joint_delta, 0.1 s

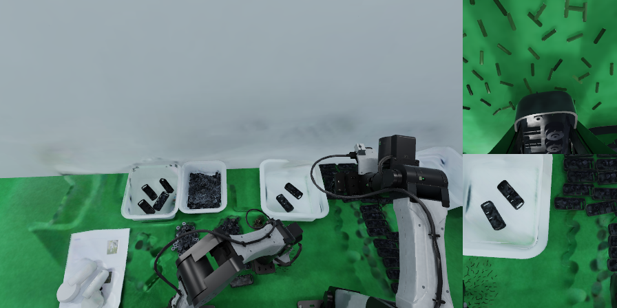R joints -13 76 99 -84 -6 -10, 274 -273 306, 49 1 -87, -1 -100 -1, 98. L joints -61 108 68 -62 -5 25, 150 -8 19, -1 22 -98, -100 -7 0, 31. Camera -55 77 884, 62 -2 -78, -4 -100 -1

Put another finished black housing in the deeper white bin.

R500500500500500500501 L499486535450500499469
